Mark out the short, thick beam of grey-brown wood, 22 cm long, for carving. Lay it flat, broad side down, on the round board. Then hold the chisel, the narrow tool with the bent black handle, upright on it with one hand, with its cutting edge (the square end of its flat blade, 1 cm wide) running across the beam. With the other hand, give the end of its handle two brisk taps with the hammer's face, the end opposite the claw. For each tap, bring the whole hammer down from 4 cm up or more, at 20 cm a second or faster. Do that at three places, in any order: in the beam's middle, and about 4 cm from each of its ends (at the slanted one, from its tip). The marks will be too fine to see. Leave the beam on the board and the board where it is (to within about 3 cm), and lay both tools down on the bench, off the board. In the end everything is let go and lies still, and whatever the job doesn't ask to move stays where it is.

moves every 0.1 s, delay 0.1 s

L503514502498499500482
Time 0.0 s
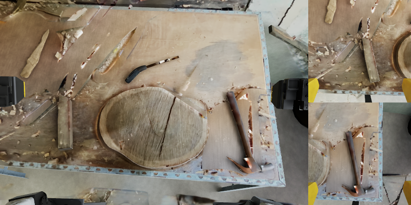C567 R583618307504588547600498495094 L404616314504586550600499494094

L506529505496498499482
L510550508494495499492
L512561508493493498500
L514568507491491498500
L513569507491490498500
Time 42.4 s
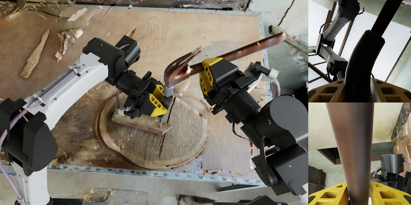C567 R523600319446501584493600495021 L505632306583519448542539582023

L499507500501500503490
R502472498506500503490 L499507500501500503490
R504444495511500505490 L499507500
R503445495511500505490 L499506500
R502449495511500505490 L499506500
R497517503496499499490 L499506500
R493581511482499492490 L499506500
R494580511482499492490 L499506500
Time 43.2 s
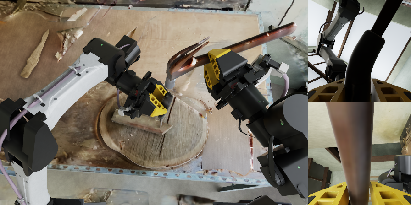C567 R524594318446496584491600499021 L505632306583519448542539582023

R494555509487499495490 L499506500
R499464498507499503490 L499506500
R501411490520499506490 L499505500
R501413490520499506490 L499505500
R501426491518499506490 L499505500
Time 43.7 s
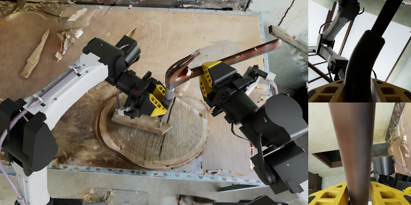C567 R524595319447498585491600497021 L505632306583519448542539582023

R497512501498499498490 L499506500
R491587512480499491490 L499506500
R491587513480499492490 L499505500
R492559510486499495490 L499506500
R498465498507499504490 L499506500
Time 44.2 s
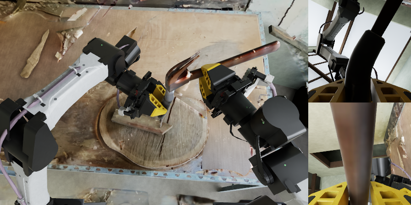C567 R524608320448507585494599487022 L505632306583519448542539582023

R500413490519498506490 L499505500
R499415490519498506490 L499505500
R499426491517498506490 L499505500
R498461493509498502490 L499505500
R496486498503498500490 L499506500
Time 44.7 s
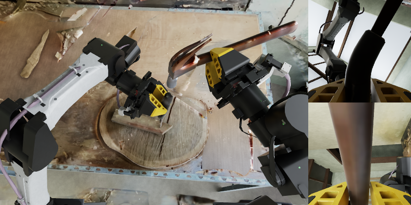C567 R525589318448492585489599503021 L505632306583519448542539582023

R495489499502498500490 L499506500
R495486499503498501490 L499506500
R496486499503498501490 L499506500
R497488499502498501490 L499505500
R498490498 L499505500
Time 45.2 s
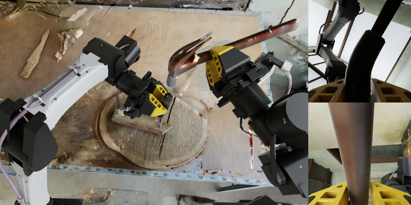C567 R525588318448492585490599503021 L505632306583519448542539582023

R498495498 L499506500
L499506500
R499502500 L499506500
L499506500
L499506500
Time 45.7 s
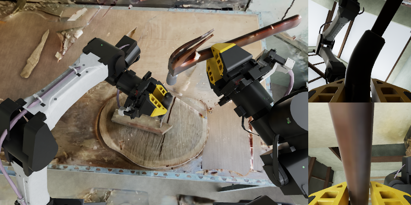C567 R525586318447491584489599504021 L505632306583519448542539582023

L499505500
L499505500
L499505500
R515503502500505500490 L493484491506500499490
R530504503501510500490 L488462483511500496490
R545513503502517490490 L487462486517500495490
R554523500502521481490 L488462492521500493490
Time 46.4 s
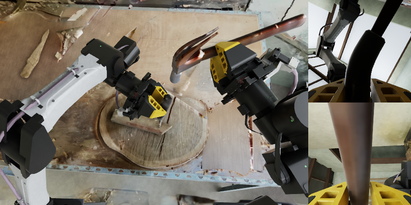C567 R529585319450490586490599505021 L505632305583523449542536583023

R551537499499521472490 L489463500528502489490
R547547501496521467490 L488462506535503485490
R540555502493518464490 L486465515543504485490
R538558501492516462490 L484467522549504485490
R536559499490513461490 L482469527549506486490
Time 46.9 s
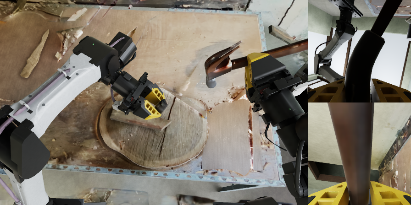C567 R547596318470505595524597503021 L501636307579542455544512589023

R535559497488511461490 L482466525548508486490
R532560495486507461490 L483466527548511487490
R531562495485505461490 L483469529548512489490
R529564494482502462490 L483472532548514491490
R527565493480500463490 L483476534546516493490
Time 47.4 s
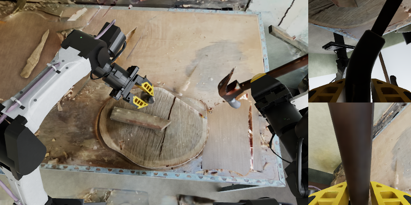C567 R559618316488533593568572483021 L491646320571566475556469577023

R525566493478497465490 L483480536545518496490
R524568493475495466490 L484485540544520498490
R523570492472493468490 L484494542541522501490
R522570490471491470490 L484500543538523504490
R520566489471489474490 L484503544536525506490
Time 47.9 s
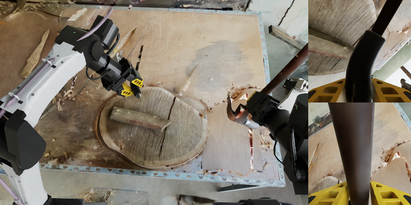C567 R567639313498563578591533475021 L481657334556582492577452542023

R520562488470487476490 L485501545535526507490
R518560487469486479490 L486501546533528508490
R516556487469484481490 L486502546531529510490
R515548488470483484490 L487504546529531511490
R515543489471483487490 L488505546527532512490
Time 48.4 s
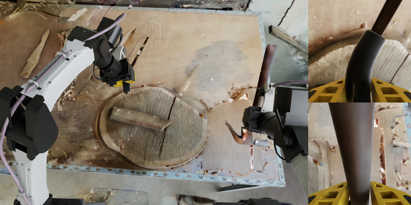C567 R572663308503589545599502489021 L472674348533594502594467501023

R514543489470483489490 L490506545525533512490
R512545486469482491490 L491507545523533513490
R510546484470486495490 L495502539519530511490
R510546481472491497490 L498498535516527509490
R509536482478496498490 L504490529513520503490
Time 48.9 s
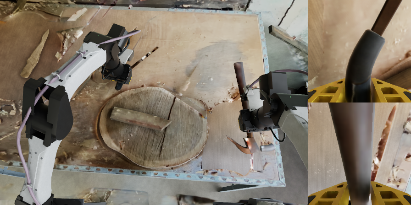C567 R575680307504599510599495512021 L464691360509599509592495462023

R507528481482499498490 L509485526511514498490
R506516483488500498490 L513476521509509494490
R505509484491501498490 L516470518508506492490
R505505484493501498490 L517467516507504490490
R505505484493502498490 L517468514507503489490
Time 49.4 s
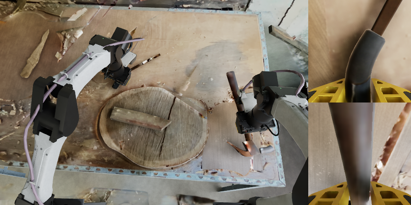C567 R575685307504600502599496515021 L462696363503599511588503452023

R505506483493502498490 L517468512506503489490
R505506483493502498490 L517468511506502489490
R504506484493502499490 L516469511506502490490
R503506487494501499490 L513474507504501491490
R501505490496501499490 L510479504503501493490
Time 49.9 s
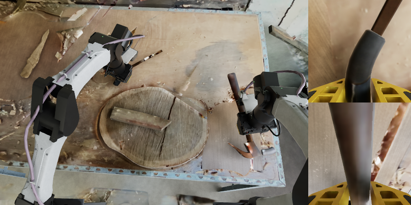C567 R577685304506600498599495515021 L464693365507599514587501451023

R500504493 L507482503503501495490
R499503494 L504483503503500497490
R499503494 L502486503502500498490
R499503495 L500492502
R499502496 L499498500
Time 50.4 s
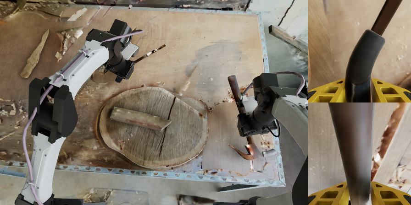C567 R577686303506600496599494515021 L467687367512598518587498450023

R499501498 L497503498
L497503498
L497503498
L498503499
L498503499
